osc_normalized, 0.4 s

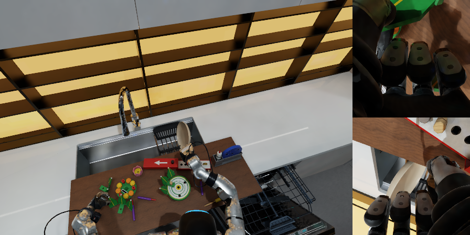R 405 12 123, 3 -8 -100, -91 -42 1, 13, tips 15 -93 141, 11 -116 139, 12 -90 92, 28 -90 92, 44 -95 87. L 187 388 99, 13 -79 -59, 79 45 -42, 4, tips -4 104 130, -7 119 129, 0 97 84, 14 99 85, 28 102 82. Camera -56 61 1038, 63 1 -78, 1 -100 -1

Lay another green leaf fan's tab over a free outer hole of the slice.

[0.080, -0.257, -0.031, 0.000, 0.000, 0.000, 0.86, 0.000, 0.000, 0.000, 0.000, 0.000, 0.000, 0.000, 0.000, 0.000, 0.000, 0.000, 0.000, 0.000, 0.000, 0.000, 0.225, -0.238, 0.132, -0.056, -0.061, -0.294, 1.00, 0.000, 0.000, 0.000, 0.000, 0.000, 0.000, 0.000, 0.000, 0.000, 0.000, 0.000, 0.000, 0.000, 0.000, 0.000]
